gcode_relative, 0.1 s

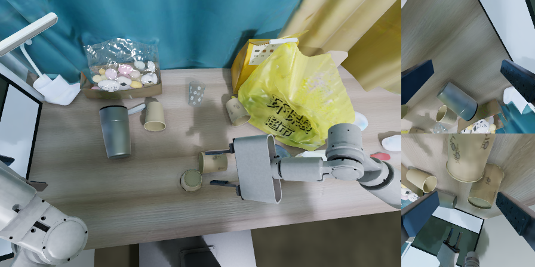R 398 -26 109, 19 69 -70, -93 -10 -35, 79. L 412 429 178, 2 1 -100, 64 77 2, 94. Camera 312 75 704, 30 -12 -94, -10 -99 10

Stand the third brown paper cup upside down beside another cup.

T1 G91 G1 X5.6 Y-3.9 Z-1.9 A0.9 B2.0 C-2.1 S77.4
